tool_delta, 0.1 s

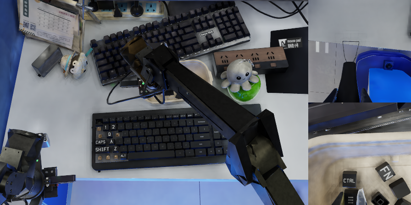R -19 854 448, 0 95 31, 100 -2 5, 14. L -267 792 182, -2 98 19, 100 1 8, 24. Camera 878, -3 90 43, 100 3 0

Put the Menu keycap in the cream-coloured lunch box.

R501498502501501500515 L500500500500500500476
